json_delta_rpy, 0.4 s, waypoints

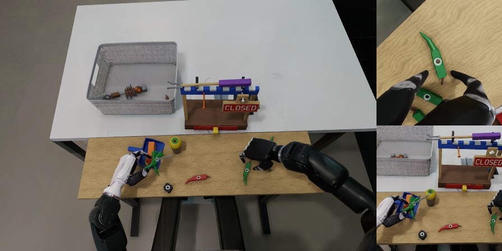R 399 -203 30, -15 12 -98, 66 75 -1, 33, tips 2 88 168, 2 139 186, -10 96 122, -27 101 119, -48 106 117. L 413 134 95, 33 -81 -49, 93 17 33, 15, tips -4 107 163, -3 144 171, 7 109 114, 24 112 115, 42 111 114. Camera 146 -12 862, 45 2 -89, -4 -100 -4

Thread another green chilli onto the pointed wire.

{"right": {"position": {"x": 1.4, "y": -0.5, "z": -1.0}, "rotation": {"roll": -0.4, "pitch": 0.0, "yaw": 0.2}, "grip": 0.42, "thumb": {"thumb_x": 0.0, "thumb_y": 0.1, "thumb_z": 0.0}, "index": {"index_x": 0.0, "index_y": -0.5, "index_z": -0.1}, "ring": {"ring_x": 0.0, "ring_y": 0.0, "ring_z": -0.1}}, "left": {"position": {"x": 0.4, "y": -1.8, "z": 1.2}, "rotation": {"roll": 0.0, "pitch": -0.2, "yaw": -0.5}, "grip": 0.00, "thumb": {"thumb_x": -0.1, "thumb_y": -0.4, "thumb_z": 0.1}, "index": {"index_x": 0.0, "index_y": -0.4, "index_z": -0.1}}}
